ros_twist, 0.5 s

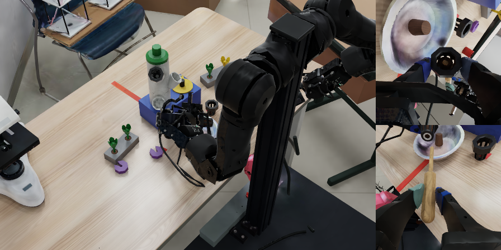R 134 -114 75, 52 70 -49, 68 -69 -26, 16. L 236 3 78, 12 -74 -66, 41 -57 71, 40. Camera -372 735 1126, 45 -50 -74, -74 -67 0

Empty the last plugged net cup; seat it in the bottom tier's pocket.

right_twist: {linear: {x: 0.000, y: 0.000, z: 0.000}, angular: {x: 0.00, y: 0.00, z: 0.00}}
right_gripper: {position: 0.000}
left_twist: {linear: {x: -0.003, y: -0.028, z: -0.009}, angular: {x: -0.13, y: 0.17, z: 0.04}}
left_gripper: {position: 0.000}
